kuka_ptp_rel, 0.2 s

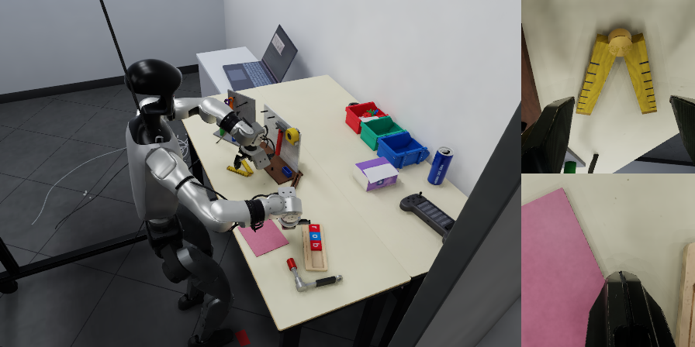R joints -42 -65 31 24 13 15 74, 303 -243 37, 15 44 -88, 95 -32 0, 0. L joints -98 11 -100 35 -24 80 -75, 294 83 39, -12 31 -94, -94 -34 1, 67. Camera -80 -961 913, 30 71 -64, 92 -39 0

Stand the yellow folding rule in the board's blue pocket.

L: PTP_REL {A1 2.31, A2 -1.15, A3 0.49, A4 2.24, A5 0.38, A6 -1.02, A7 1.75}
L: GRIP(68.1)
